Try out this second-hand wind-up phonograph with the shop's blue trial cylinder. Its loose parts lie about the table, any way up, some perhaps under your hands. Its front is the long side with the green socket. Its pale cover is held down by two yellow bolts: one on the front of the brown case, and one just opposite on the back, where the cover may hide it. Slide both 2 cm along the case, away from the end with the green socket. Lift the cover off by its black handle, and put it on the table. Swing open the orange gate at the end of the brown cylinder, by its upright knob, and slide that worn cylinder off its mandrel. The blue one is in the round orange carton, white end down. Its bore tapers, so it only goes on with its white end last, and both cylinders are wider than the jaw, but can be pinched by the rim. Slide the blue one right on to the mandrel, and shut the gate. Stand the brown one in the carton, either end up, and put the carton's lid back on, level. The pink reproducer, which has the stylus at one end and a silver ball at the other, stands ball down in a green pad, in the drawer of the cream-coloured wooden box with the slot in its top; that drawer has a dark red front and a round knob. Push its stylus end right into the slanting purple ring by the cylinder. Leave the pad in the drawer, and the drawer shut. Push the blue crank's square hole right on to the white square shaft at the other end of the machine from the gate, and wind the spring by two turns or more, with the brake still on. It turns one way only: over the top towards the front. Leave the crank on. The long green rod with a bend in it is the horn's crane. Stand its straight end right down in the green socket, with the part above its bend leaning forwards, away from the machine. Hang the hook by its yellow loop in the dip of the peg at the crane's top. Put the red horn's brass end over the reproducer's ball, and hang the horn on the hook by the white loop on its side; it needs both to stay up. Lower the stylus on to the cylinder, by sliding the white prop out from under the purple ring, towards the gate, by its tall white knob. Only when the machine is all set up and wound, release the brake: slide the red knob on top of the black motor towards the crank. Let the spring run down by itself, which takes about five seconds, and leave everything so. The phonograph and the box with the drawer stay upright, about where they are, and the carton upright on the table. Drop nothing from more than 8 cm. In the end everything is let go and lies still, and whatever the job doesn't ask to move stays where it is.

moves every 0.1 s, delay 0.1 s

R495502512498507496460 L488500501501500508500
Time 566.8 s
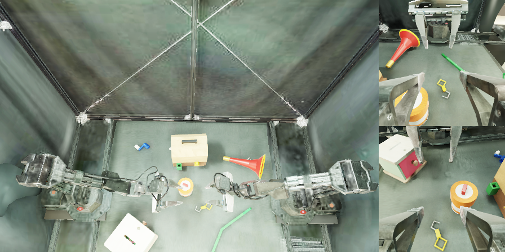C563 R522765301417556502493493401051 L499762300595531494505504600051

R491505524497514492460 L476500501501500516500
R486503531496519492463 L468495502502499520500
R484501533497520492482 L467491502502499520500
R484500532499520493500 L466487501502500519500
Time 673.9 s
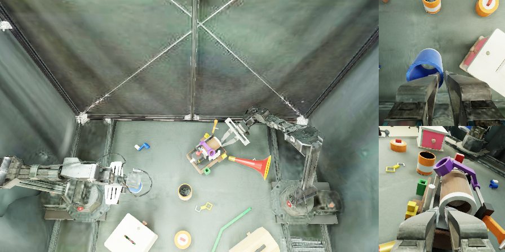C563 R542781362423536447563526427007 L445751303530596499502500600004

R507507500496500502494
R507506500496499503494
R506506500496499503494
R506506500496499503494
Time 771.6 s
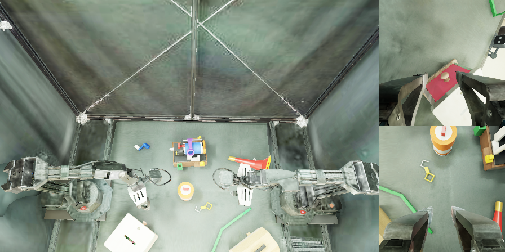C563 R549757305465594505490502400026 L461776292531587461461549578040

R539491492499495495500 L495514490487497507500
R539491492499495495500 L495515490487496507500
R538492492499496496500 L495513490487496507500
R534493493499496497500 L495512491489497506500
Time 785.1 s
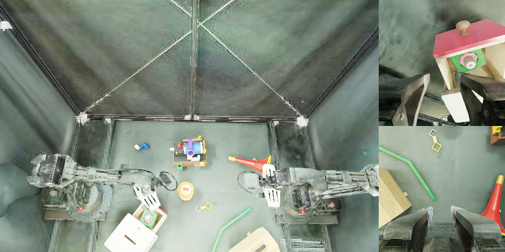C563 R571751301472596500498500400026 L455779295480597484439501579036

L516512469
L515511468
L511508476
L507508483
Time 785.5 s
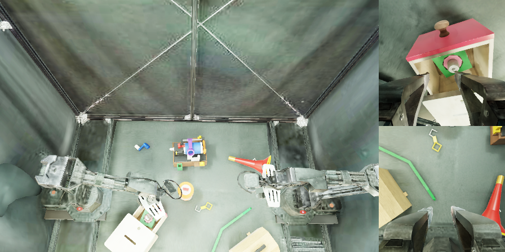C563 R571751301472596500498500400026 L460783287480597484439500579036

L506508486
L503506490
L501503493
L500501496
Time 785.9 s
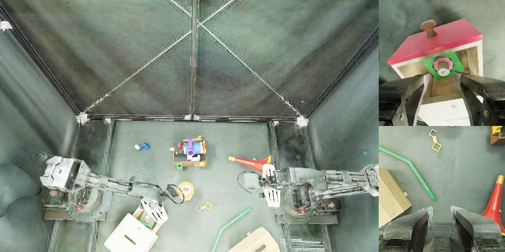C563 R571751301472596500498500400026 L462786283480597484439500579036

L499501497
L499500497
L499500497
L499500497
L499500498
L498502498
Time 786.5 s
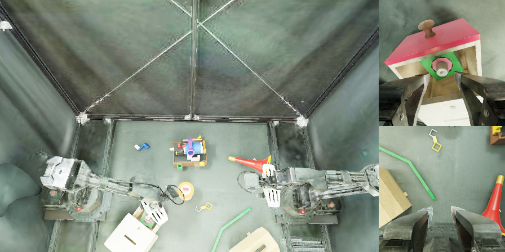C563 R571751301472596500498500400026 L462786283480597484439500579036

L497503499
L496507499
L495509499
L495510499
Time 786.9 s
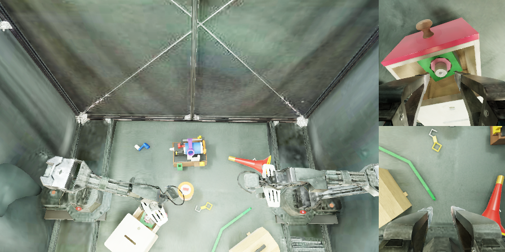C563 R571751301472596500498500400026 L462787282481597484439501579036

L495508499
L496508499
L496509499
L496511499
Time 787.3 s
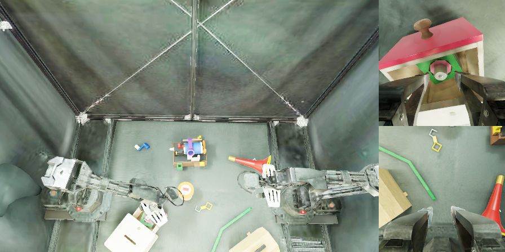C563 R571751301472596500498500400026 L462789282481597484439501579036

L496509499
L496506500
L495503500
L496502500
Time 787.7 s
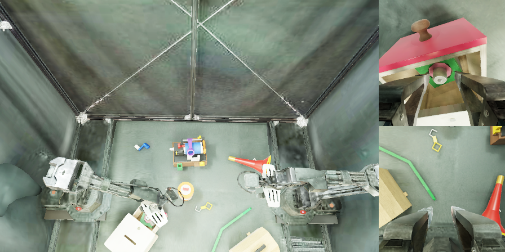C563 R571751301472596500498500400026 L462791282481597484439501579036

L496502500
L496502500
L497502500
hold
hold
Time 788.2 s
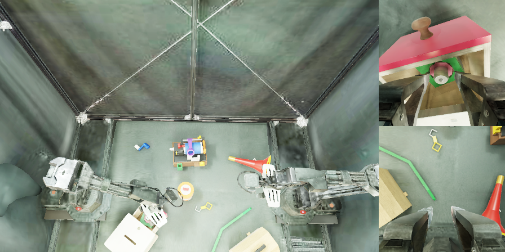C563 R571751301472596500498500400026 L461792282480597484439501579036

L499500500501501500465
L500500500501501500464
L500500500500500500479
L500500500500500500480
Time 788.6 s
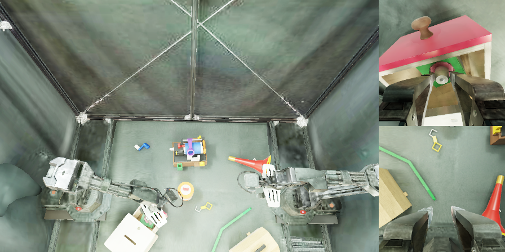C563 R571751301472596500498500400026 L461792281480597484439500579021

L500500500500500500480
L500500500500500500480
R488501501497504507523 L500487500
R476503503495507513523 L500474500
R468504504493509517512 L501463500
R466504504492510518500 L504457500
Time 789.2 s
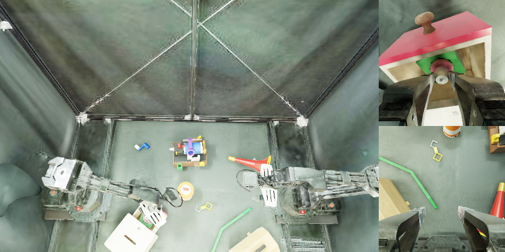C563 R565751301462593498495496400047 L460788282478596485440499580021

R467505504491510518500 L504456500
R467504504491510518500 L504456500
R468503505491511517500 L504457501497499497490
R468502504491511517500 L505458501494499497490
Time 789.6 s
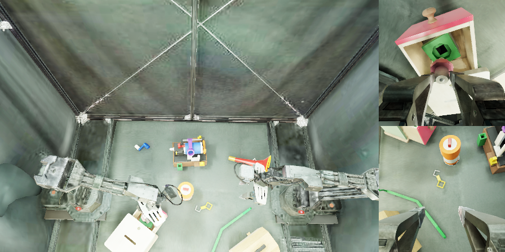C563 R553751302442581495486484402048 L460775281478596484440499580021

R470501504491511517500 L515461506487497496490
R471500505491511517500 L525463511481496495490
R474499505491510516500 L532466517479494494490
R476498505492510515500 L535471518480495494490
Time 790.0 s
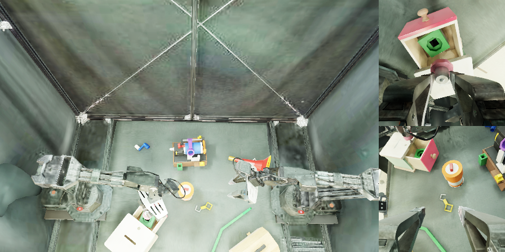C563 R542751303426567495479470407048 L465764283481593469439514578021

R482499504494508511500 L528479514485496496490
R483499503494508511500 L528480514485497496490
R482498501493508512500 L532479516482498494490
R486498501494507510500 L528482515485498494490
